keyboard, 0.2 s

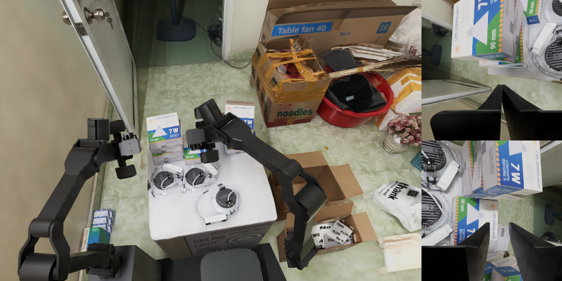R -53 735 507, -47 75 46, -13 -57 81, 22. L -284 735 461, 24 75 61, 22 57 -79, 0. Camera 929, -1 83 55, 100 1 0

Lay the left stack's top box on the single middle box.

R> a17 f10 w9 q2 l1 x3 L> d8 f9 w11 e2 j1
